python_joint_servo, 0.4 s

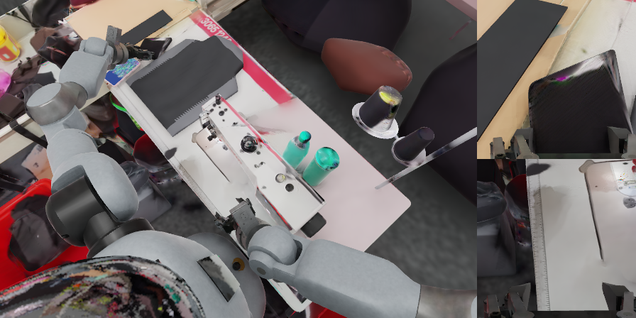R joints 29 74 -91 131 101 -23 31, 202 139 232, 6 58 -81, 99 -11 0, 67. L joints 72 -24 -29 -31 -59 15 30, 388 889 88, 65 29 -70, 41 -91 0, 64. Camera 118 -10 1069, 23 27 -94, 76 -65 0
right.servo_j([0.501, 1.300, -1.593, 2.288, 1.768, -0.394, 0.546])
right.gripper.move(0.067)
left.servo_j([1.261, -0.425, -0.507, -0.538, -1.029, 0.268, 0.518])
left.gripper.move(0.064)

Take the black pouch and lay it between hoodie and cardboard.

left.servo_j([1.268, -0.426, -0.511, -0.541, -1.031, 0.267, 0.517])
left.gripper.move(0.075)
